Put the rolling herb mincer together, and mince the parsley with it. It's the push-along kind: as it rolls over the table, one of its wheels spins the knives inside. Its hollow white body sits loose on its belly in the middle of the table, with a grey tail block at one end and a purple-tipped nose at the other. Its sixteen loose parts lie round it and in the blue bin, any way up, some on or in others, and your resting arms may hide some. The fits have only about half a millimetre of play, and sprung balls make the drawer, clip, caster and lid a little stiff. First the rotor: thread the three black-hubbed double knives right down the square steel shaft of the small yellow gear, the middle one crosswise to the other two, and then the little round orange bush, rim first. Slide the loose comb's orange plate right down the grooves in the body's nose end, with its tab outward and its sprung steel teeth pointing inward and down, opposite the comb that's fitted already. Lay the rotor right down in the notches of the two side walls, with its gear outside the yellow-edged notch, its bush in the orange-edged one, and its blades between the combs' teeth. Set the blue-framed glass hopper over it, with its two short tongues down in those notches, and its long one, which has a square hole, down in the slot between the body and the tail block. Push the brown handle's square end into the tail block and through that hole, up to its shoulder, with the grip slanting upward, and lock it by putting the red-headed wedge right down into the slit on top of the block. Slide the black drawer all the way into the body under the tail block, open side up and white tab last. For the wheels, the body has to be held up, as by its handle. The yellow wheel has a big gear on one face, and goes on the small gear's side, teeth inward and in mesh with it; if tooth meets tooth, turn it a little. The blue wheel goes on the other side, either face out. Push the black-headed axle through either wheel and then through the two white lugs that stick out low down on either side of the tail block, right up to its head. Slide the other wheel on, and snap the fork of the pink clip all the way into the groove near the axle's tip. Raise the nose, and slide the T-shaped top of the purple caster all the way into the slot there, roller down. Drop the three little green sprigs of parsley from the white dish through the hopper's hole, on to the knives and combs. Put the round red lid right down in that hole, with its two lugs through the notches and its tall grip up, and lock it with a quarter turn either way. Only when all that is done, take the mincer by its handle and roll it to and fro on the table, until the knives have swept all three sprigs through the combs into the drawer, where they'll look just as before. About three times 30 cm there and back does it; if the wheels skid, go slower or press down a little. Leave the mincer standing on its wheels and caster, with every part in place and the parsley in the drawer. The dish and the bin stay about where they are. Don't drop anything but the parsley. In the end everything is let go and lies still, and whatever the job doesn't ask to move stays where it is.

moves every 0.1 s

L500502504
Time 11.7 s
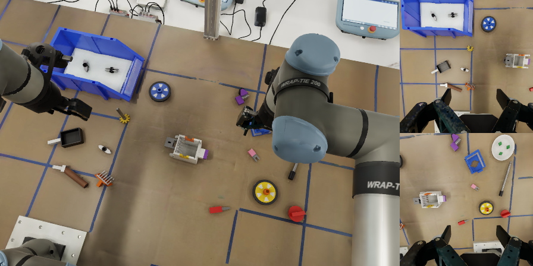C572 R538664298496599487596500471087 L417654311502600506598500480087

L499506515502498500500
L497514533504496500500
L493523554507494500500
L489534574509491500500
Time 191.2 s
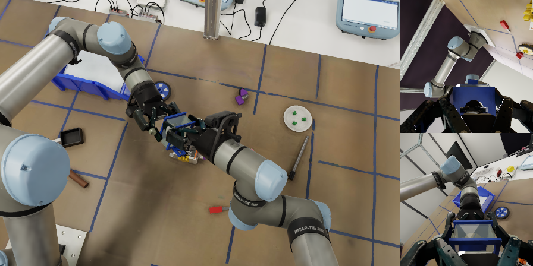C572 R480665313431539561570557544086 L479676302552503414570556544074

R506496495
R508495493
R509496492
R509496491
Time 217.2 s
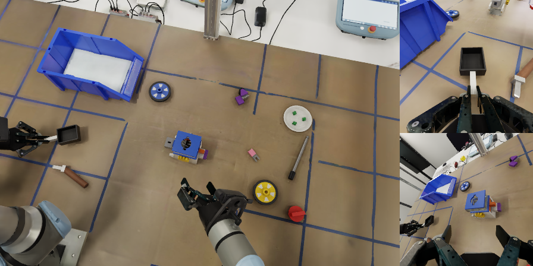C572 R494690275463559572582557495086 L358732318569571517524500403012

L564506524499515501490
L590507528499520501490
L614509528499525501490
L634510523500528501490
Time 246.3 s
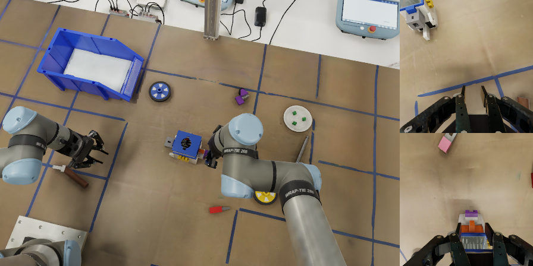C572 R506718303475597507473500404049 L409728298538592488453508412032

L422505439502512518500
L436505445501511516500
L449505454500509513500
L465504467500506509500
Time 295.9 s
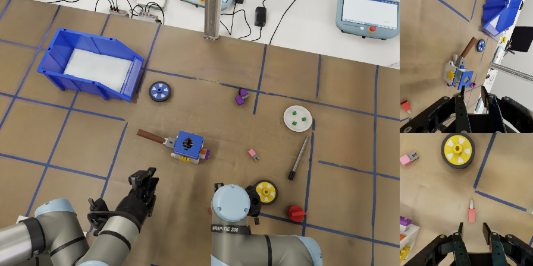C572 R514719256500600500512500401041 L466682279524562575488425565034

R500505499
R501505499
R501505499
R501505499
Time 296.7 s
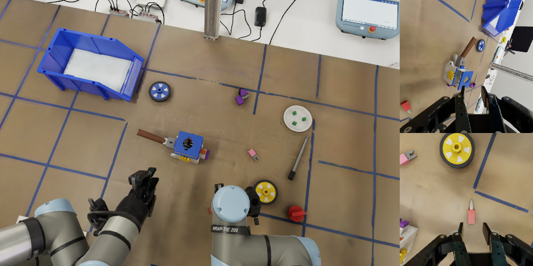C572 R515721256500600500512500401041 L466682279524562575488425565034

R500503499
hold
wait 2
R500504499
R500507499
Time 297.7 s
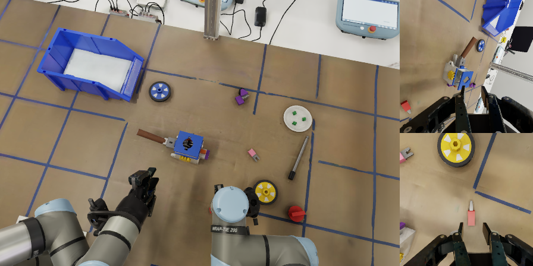C572 R515724256500600500512500401041 L466682279524562575488425565034

R500509500
R500508500
R500508500
R500507500
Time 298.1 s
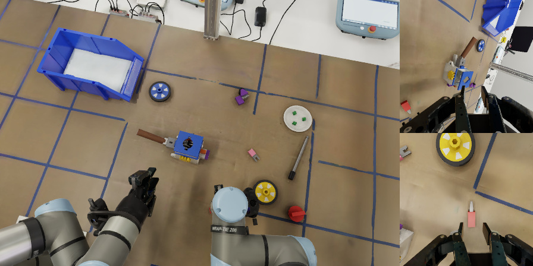C572 R515726256500600500512500401041 L466682279524562575488425565034

R500506500
R500505500
R500504500
R500504500
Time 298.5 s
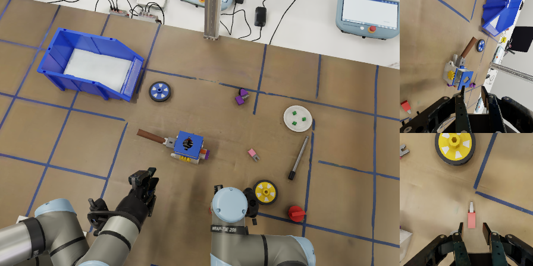C572 R515727255500600500512500401041 L466682279524562575488425565034

R500504500
R500504500
R500504500
R500504500
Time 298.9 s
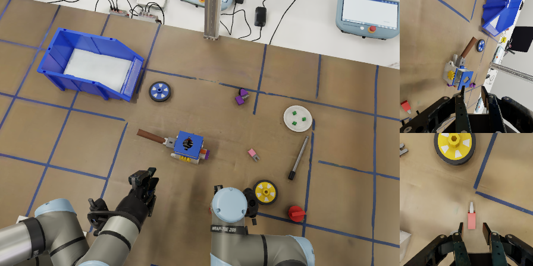C572 R515728255500600500512500401041 L466682279524562575488425565034

R500504500
R500504500
R500504500
R500504500
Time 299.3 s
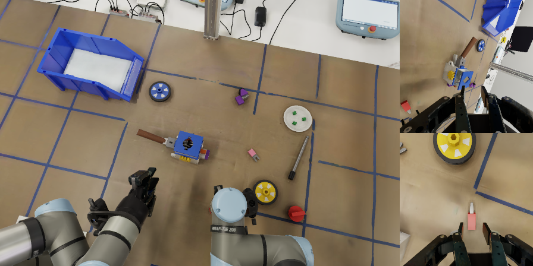C572 R515729255500600500512500401041 L466682279524562575488425565034

R500503500
R500502500
hold
hold
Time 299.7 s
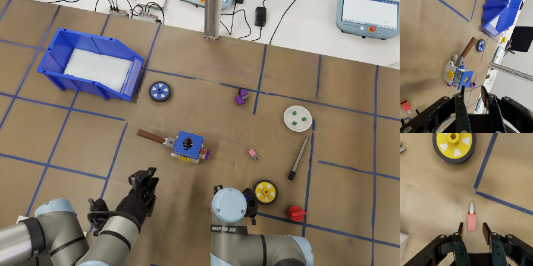C572 R515730255500600500512500401041 L466682279524562575488425565034

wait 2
R500504500
R500508500
R500511500
R501514500
R500517500
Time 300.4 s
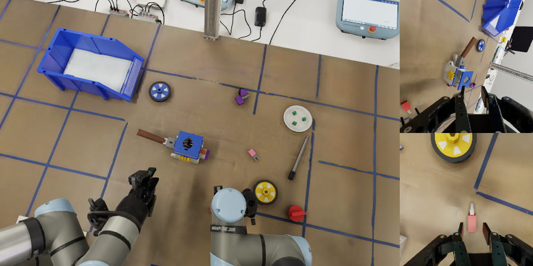C572 R515733255500600500512500401041 L466682279524562575488425565034

R500519500
R500516500
R500517500
R500516500
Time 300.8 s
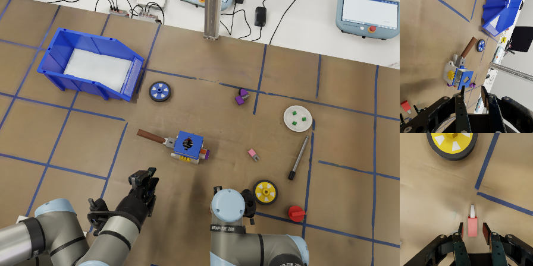C572 R515737255500600500512500401041 L466682279524562575488425565034

R500516500
R500513500
R500511500
R500508500
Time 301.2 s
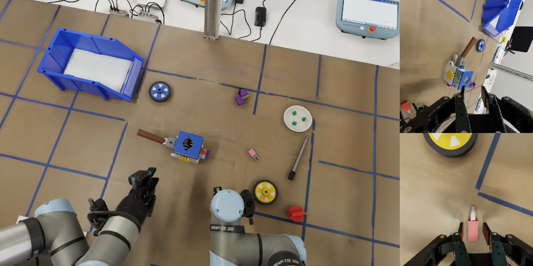C572 R515740255500600500512500401041 L466682279524562575488425565034

R500507500
R500504500500499500460
R500503500500499500460
R500501500500499500460
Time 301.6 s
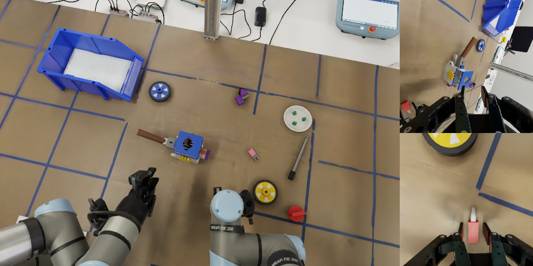C572 R515741255500600500513500401034 L466682279524562575488425565034

hold
R500500500500500500473
R500500500500500500480
R500500500500500500480
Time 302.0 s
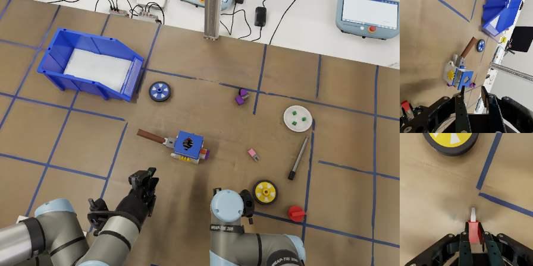C572 R515741255500600500513500401020 L466682279524562575488425565034

R500500500500500500480
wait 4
R500498500
R500495500
R500489500
R500483500
R500479501
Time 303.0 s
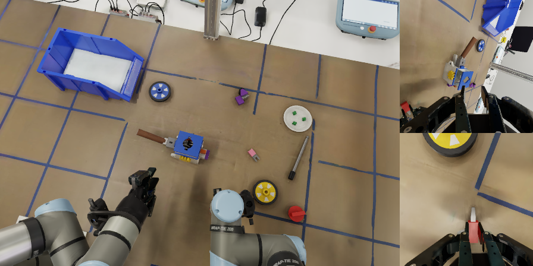C572 R515740255500600499513499401019 L466682279524562575488425565034

R500476502
R500480502
R500485502
R500491502
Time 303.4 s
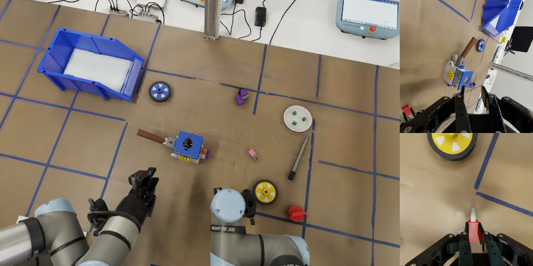C572 R515735255500600499513499401019 L466682279524562575488425565034

R500494502
R500497502
R500498501
hold
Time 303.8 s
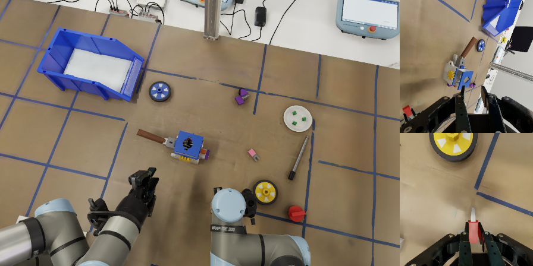C572 R515734255500600500513500401019 L466682279524562575488425565034

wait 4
R499500502
R496497506498496501490
R491493513495492503490
R485488521492486505490
R478482529489481507490
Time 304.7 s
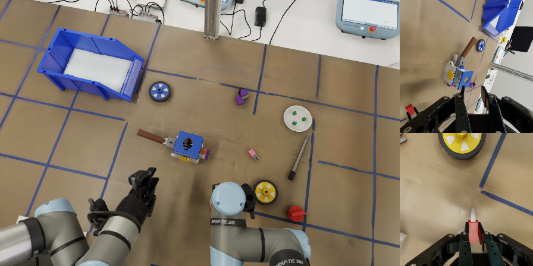C572 R513732258498600497519497402020 L466682279524562575488425565034

R471475535487476509490
R465468540485472512490
R460461542483469514490
R455454542482467517490
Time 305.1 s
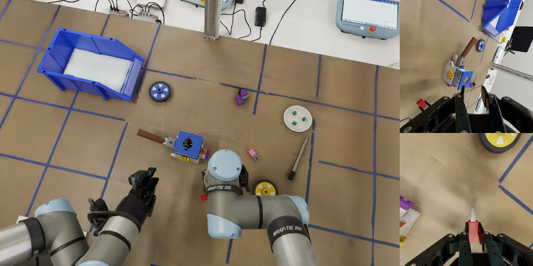C572 R505725268491598483540488409020 L466682279524562575488425565034

R452448541482465519490
R449443538482465520490
R448440535482466521490
R448437530483468522490
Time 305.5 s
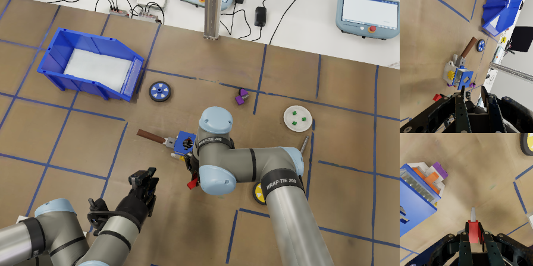C572 R494712277483592465567484427020 L466682279524562575488425565034

R450437525483470522490
R452439520485473522490
R457443516486477520490
R462450512488481518490
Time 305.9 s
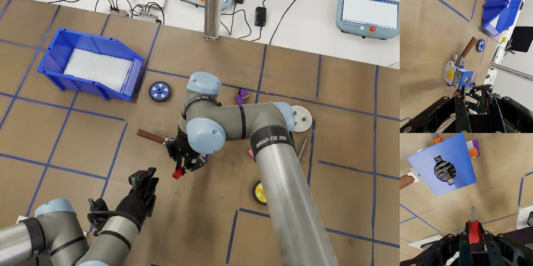C572 R482698283477583449584490446020 L466682279524562575488425565034

R469458508491485514490
R477469505493489511490
R485480503496493507490
R491489501497496504490
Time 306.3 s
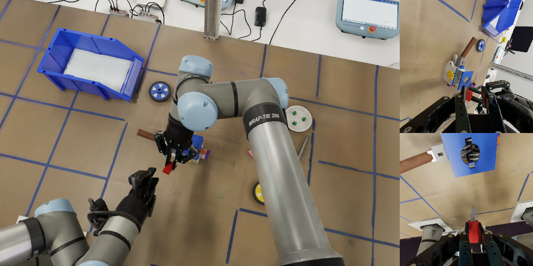C572 R476690285475577441589495456020 L466682279524562575488425565034

R495494500499498502490
R497498500
R498499499
hold
L501499499500502502500
L503496496501507505500
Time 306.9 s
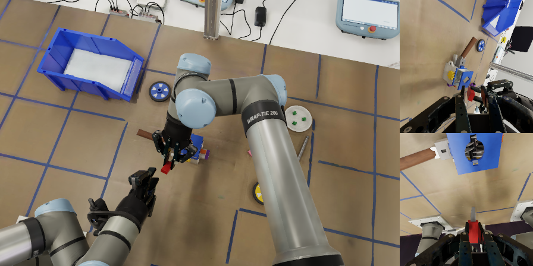C572 R475689285475576441590496457020 L466682279524562575488425565034

L505493493502515510500
L508489489503522514500
L510486487504527516500
L509486486504527516500
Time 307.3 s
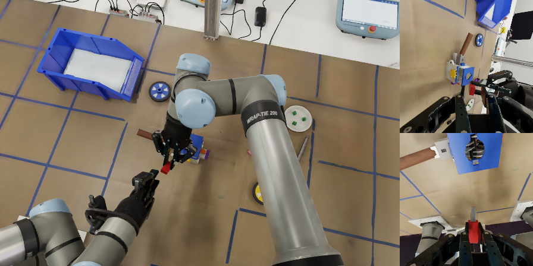C572 R475689285475576441590496457020 L468680277529563572506424564034

L508488487504523513500
L505492491503516509500
L503495494502510506500
L501498497501505503500
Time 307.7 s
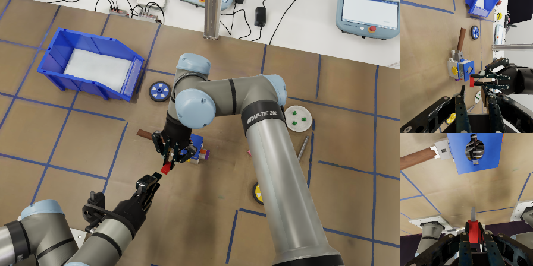C572 R475689285475576441590496457020 L470677274534564569523423560034

hold
hold
hold
hold
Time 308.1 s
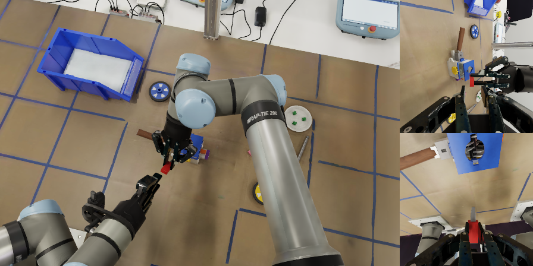C572 R475689285475576441590496457020 L470677274535564569524423559034

L501504503500500500491
L503507506500500500491
L503507507500500500491
L504508508
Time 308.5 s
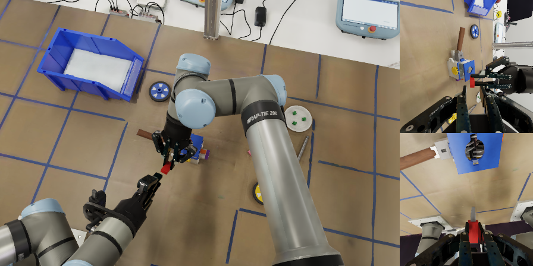C572 R475689284475576441590496457020 L470678275535564569524423559027

L505508509
L505508509
L505508509
L505508509
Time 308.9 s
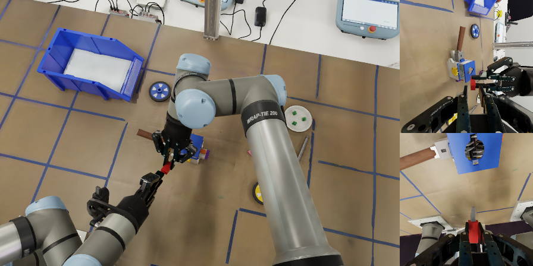C572 R475689285475576441590496457020 L471681277535564568525423559025

L505507508
L505506508
L504505507
L504504506
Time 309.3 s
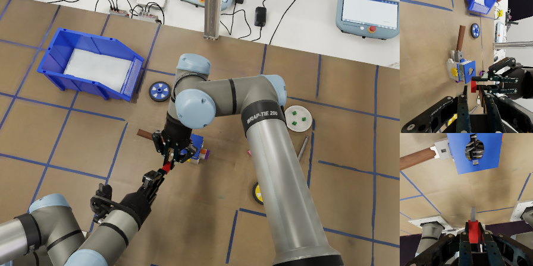C572 R475689285475576441590496457020 L472682278535564568525423559025

L503503505
L503503505
L503503505
L503503505
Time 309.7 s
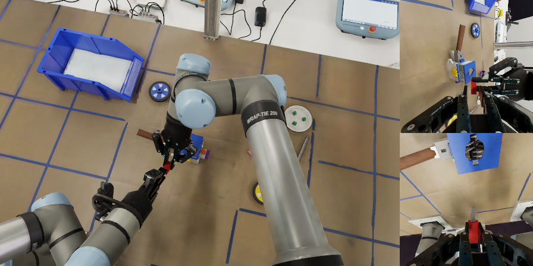C572 R475689285475576441590496457020 L472683280535564568525423559025

L503503505
L503502504
L503502504
L503502504
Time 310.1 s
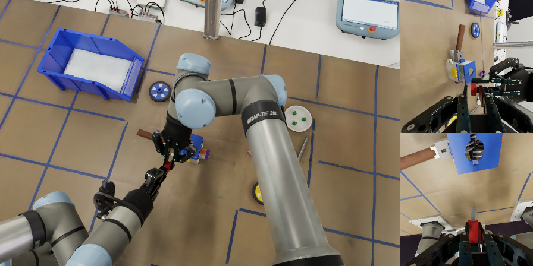C572 R475689285475576441590496457020 L473684280535564568525423559025

L503502504
L502502504
L502501503
L502501503
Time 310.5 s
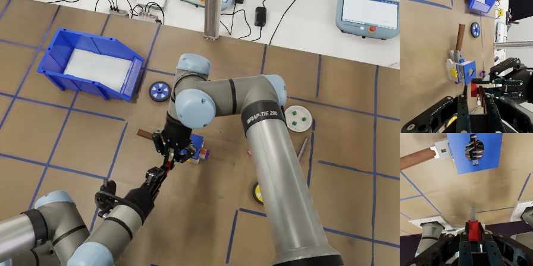C572 R475689285475576441590496457020 L473685281535564568525423559025

L502501503
L502501503
L502502503
L502502503
